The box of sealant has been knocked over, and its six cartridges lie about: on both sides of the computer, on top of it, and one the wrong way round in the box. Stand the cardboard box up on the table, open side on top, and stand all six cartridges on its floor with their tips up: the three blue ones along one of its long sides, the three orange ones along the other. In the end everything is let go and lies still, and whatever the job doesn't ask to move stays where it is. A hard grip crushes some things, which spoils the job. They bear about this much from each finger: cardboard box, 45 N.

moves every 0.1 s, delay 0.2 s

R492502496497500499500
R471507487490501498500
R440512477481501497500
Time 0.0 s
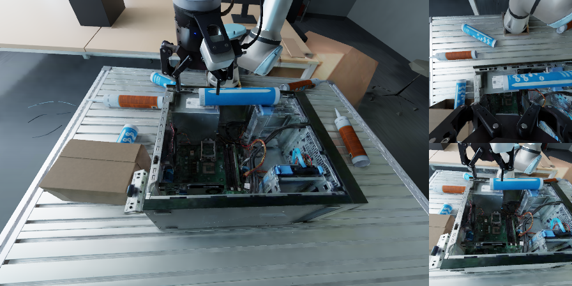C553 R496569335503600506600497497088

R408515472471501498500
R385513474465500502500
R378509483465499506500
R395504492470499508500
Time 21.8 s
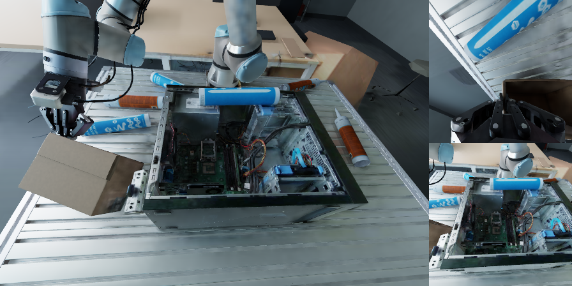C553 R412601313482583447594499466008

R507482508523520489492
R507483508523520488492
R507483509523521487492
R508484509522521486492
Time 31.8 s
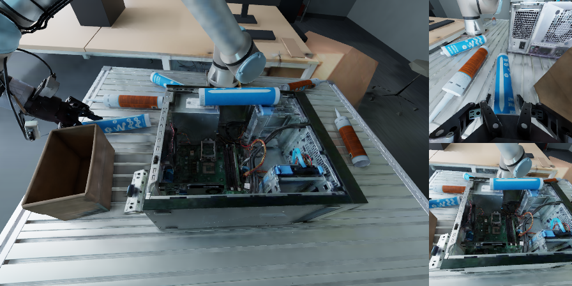C553 R415620346562576519529500404061

R499498500500500500488
R499497500500500500484
R499495500500500500487
R499490500500500500489
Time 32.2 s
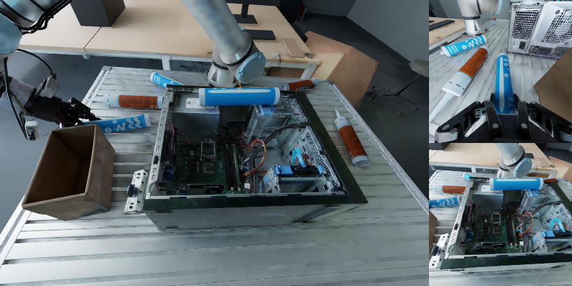C553 R415620346562576519529500404048

R499484500500500500489
R499479500500500501489
R498475500
R498473500
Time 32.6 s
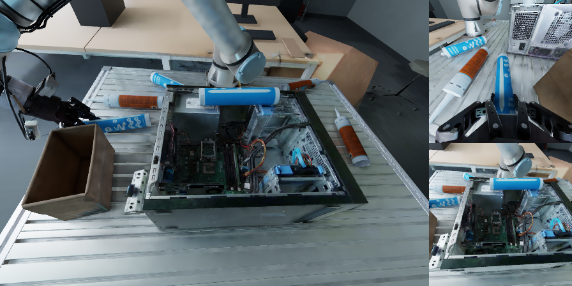C553 R415618346562576519529500404048

R499477500
R499483499
R499488499
R499492499
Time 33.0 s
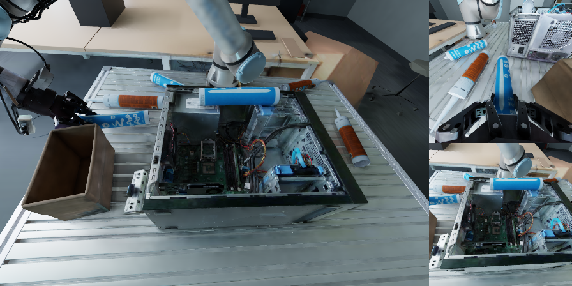C553 R415613346562576519529500404048

R499495499
R499496499
R499496499
R499497499
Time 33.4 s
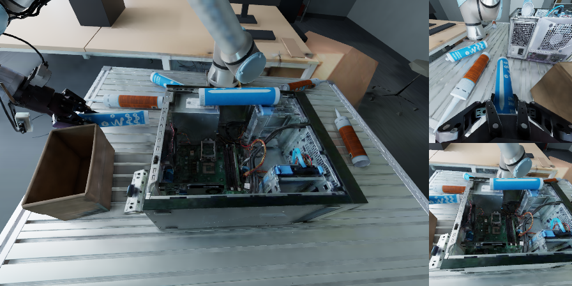C553 R415612346562576519529500404048

R499497500
hold
hold
hold
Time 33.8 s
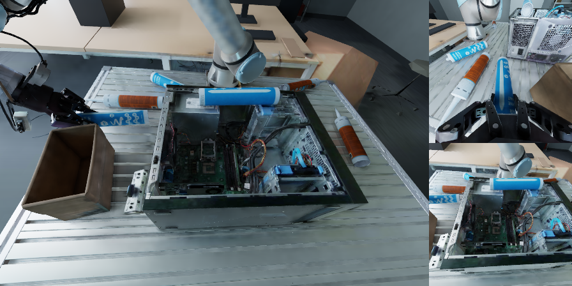C553 R415611346561577519529500404048

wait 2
R491485493495499503490
R471443475485496514490
R450382454472492527490
R454389457474492526490
R465410466479494521490
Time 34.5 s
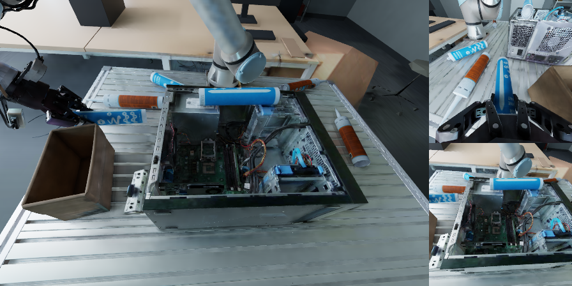C553 R411604343556581515531496405048

R466377461475490527490
R477404471481492521490
R477368466475489527490
R484396475481491521490
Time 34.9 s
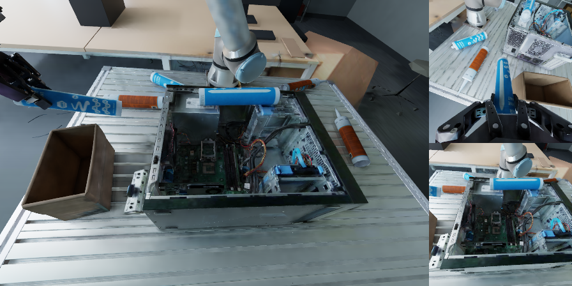C553 R401576333537593500539484410048

R489400478482492520490
R494431485488494514490
R497455490492496509490
R498475494496498506490
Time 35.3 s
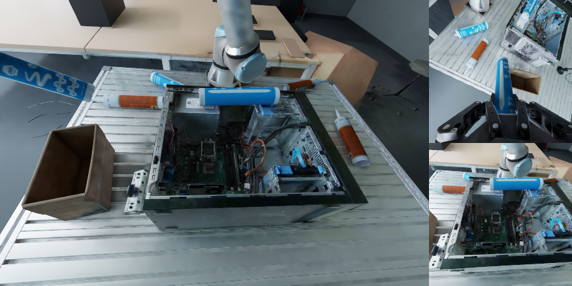C553 R397551327520597486549478416048

R499487496498499503490
R499494498
R500497498
hold
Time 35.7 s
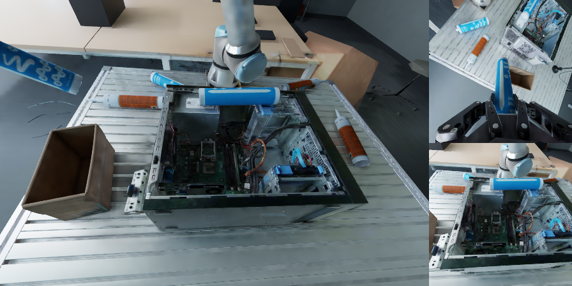C553 R396545326516597483552477418048

hold
hold
hold
hold
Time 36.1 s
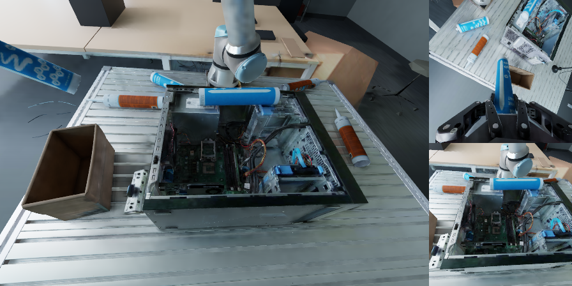C553 R396545326516597483552477418048

hold
R500501499499499500490
R501503494498498502490
R503504486495495505490
R507506476492492509490
R511507466489488512490
R516508457487485516490
R522507451485482518490
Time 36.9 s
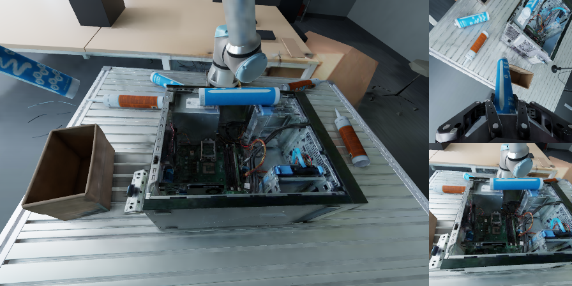C553 R397546322512597479557476421048

R528506446483480521490
R535504444481478523490
R542502445480477524490
R548500447480476525490
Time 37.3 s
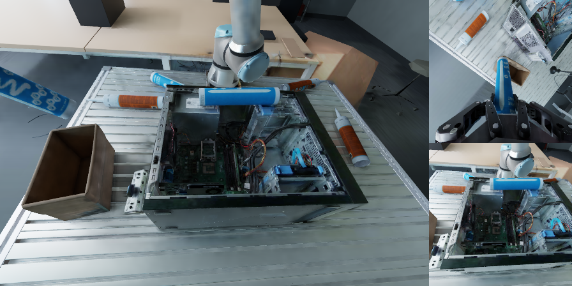C553 R402548309501595467572477434048

R554498451480476525490
R557496456481476525490
R559494463482478523490
R557493469484480522490
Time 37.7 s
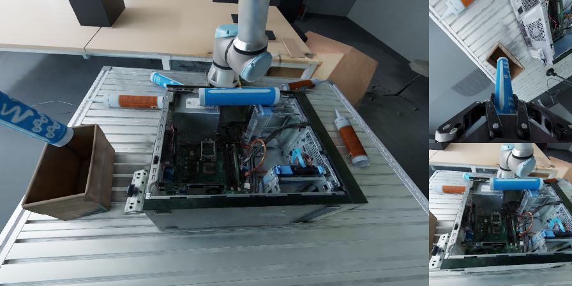C553 R414548297490587451587484454048

R553493476486482519490
R545494482489486516490
R534495488492489511490
R522497493495493507490
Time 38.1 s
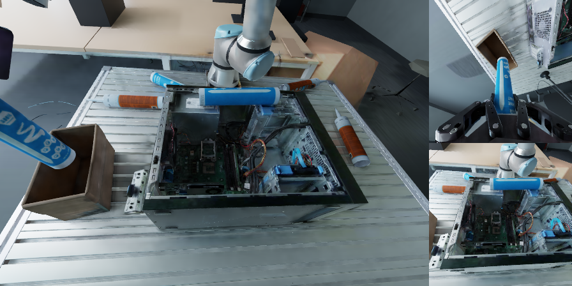C553 R427546289485577438595495470048

R513498496497496504490
R507499498498498502490
R503500499
hold
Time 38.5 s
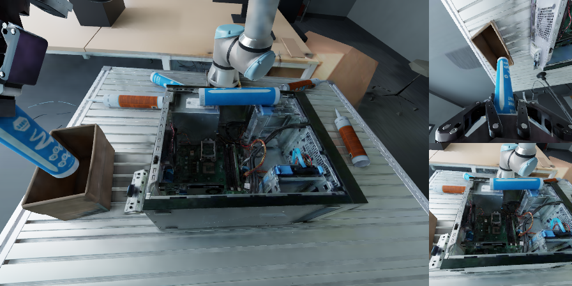C553 R432545287484573434597499476048

hold
hold
hold
hold
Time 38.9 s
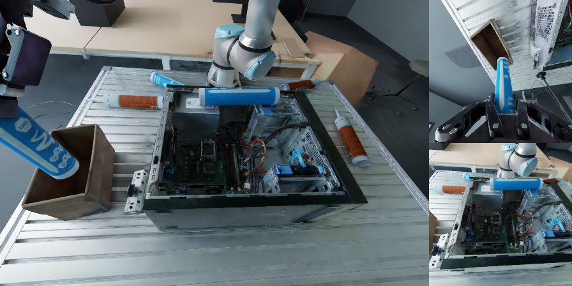C553 R432545287484573433597500476048

hold
R498502495
R496504490500501500490
R496505489
R496511490
R497515493
R498520496
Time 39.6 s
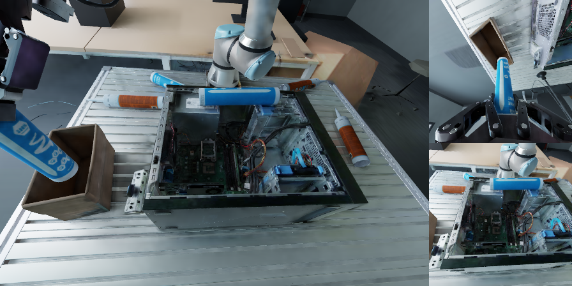C553 R432546286484573433597500476048

R499523498
R500524499
R500525500
R500525499
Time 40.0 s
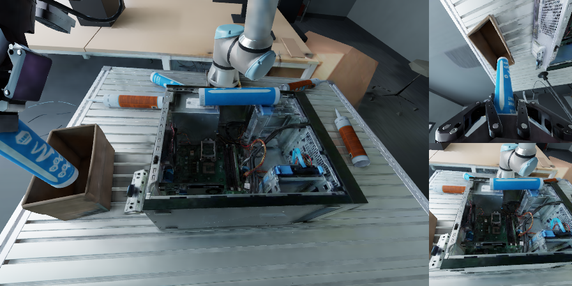C553 R432550285483573433597500475048

R501526499
R501527499
R501527499
R501527499
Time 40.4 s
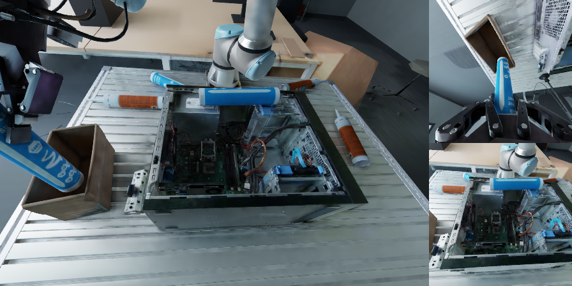C553 R432556284483573433597500475048

R501522499
R501522499
R501522499
R501524499
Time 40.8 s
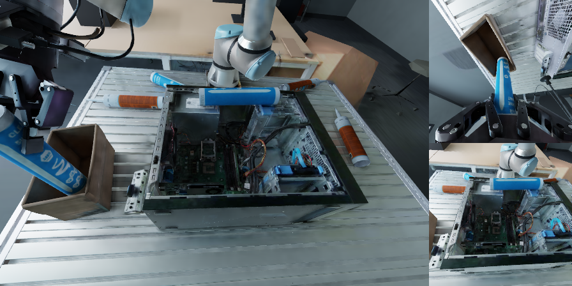C553 R432561284483573433597500475048

R501525499
R501526499
R501527499
R501522499
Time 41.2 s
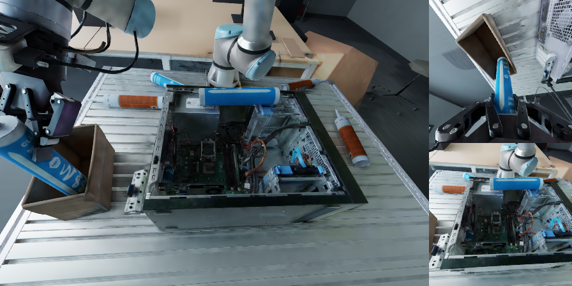C553 R432566284483573433597500475048

R502522498
R504522497
R505523496
R506524496
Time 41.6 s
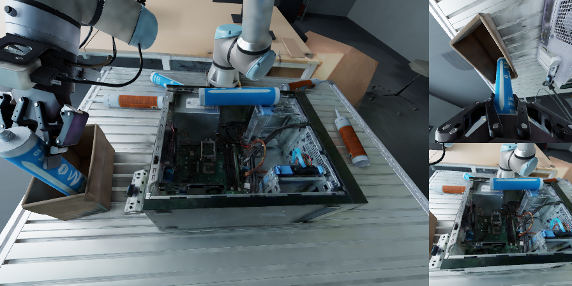C553 R433571284483573433597500475048

R504524497
R503524498
R502521499
R501517500
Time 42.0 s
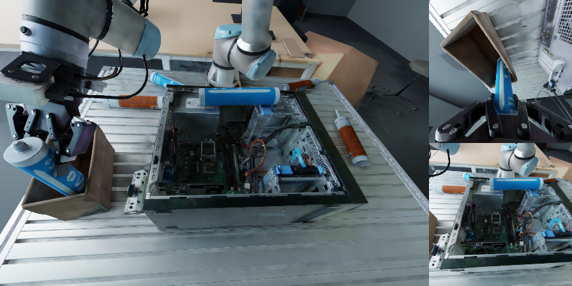C553 R434577283483573433597500475048

R500513500
R500509500
R500507500500501499529
R500506500500501499529
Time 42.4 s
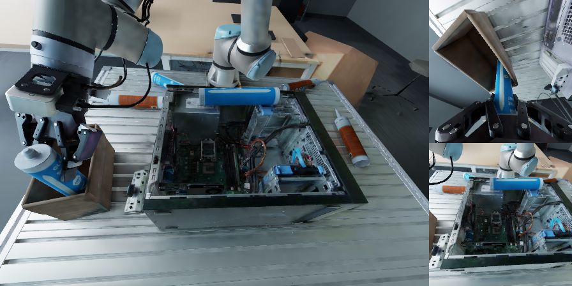C553 R434580283483573433597500475048

R500505500500500499529
R500504500500500499529
R501499504500500499525
R502495508501500500509
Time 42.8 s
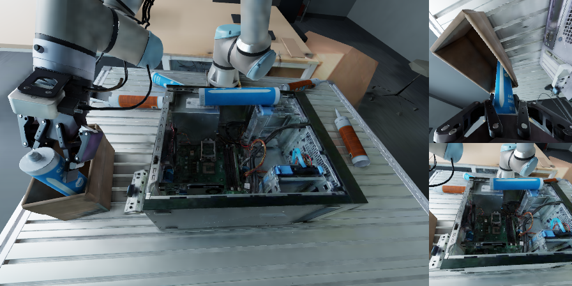C553 R434581283483572433597499475067

R502490512
R503486515
R503488513
R503487514
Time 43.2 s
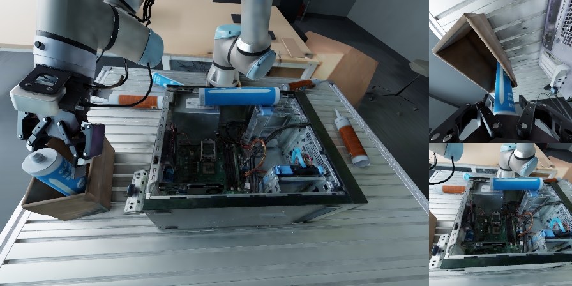C553 R435579284483573433597500475077

R503487514
R503485515
R503484516
R503487514
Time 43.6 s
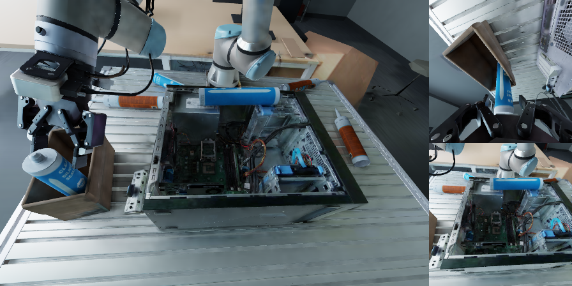C553 R435576288483573434597500475077

R502491510
R501496506
R501499503
R500500502
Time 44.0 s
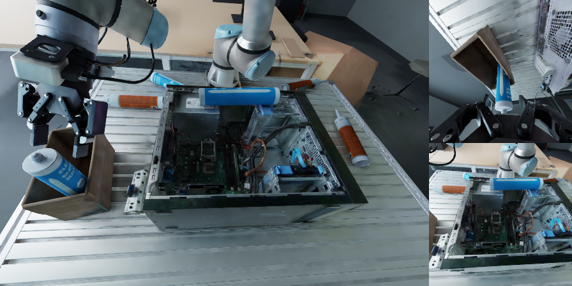C553 R436572291483573434597500475077

hold
hold
hold
hold
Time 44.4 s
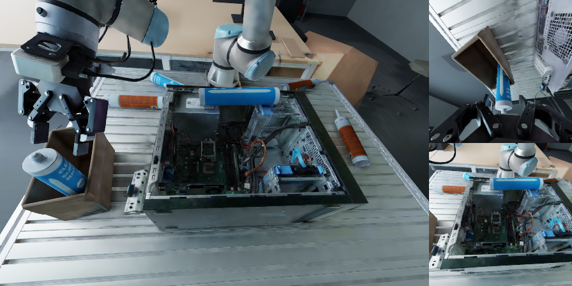C553 R436572291483573434597500475077

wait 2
R499502503500501498500
R495506512503504495500
R490512525506508491500
R486517542511513485500
R483522558515517480500
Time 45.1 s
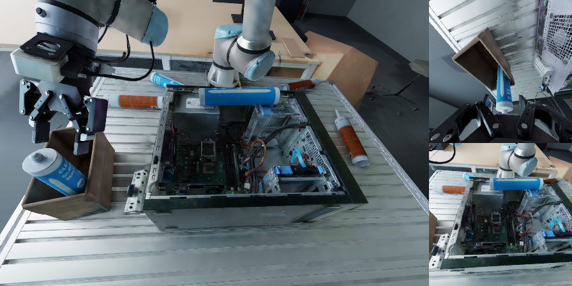C553 R436573293484574435596497473077

R485525572518521476500
R489525582519523473500
R495523587520524472500
R502520587520524472500
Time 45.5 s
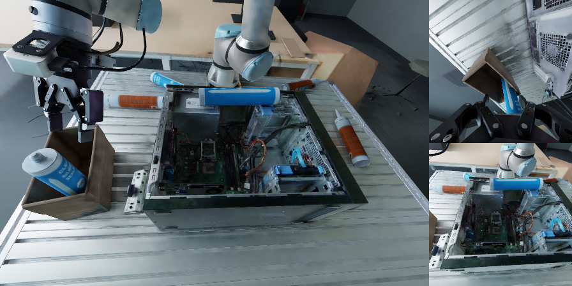C553 R432579307489584447590486459077

R508515581518522474500
R511510569516519478500
R510506552512514483500
R507503534508509489500
